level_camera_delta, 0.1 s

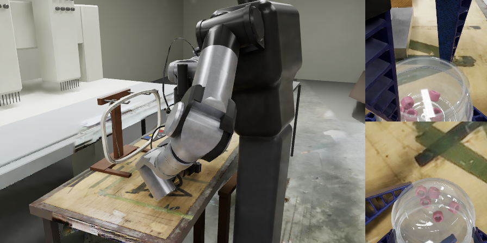R 23 448 1055, -2 100 1, 81 1 58, 65. L 21 480 1048, 35 21 91, 93 0 -36, 72. Camera 497, 0 30 95, 100 0 0

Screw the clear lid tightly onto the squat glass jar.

R499499498499515500459 L500500500500500500460
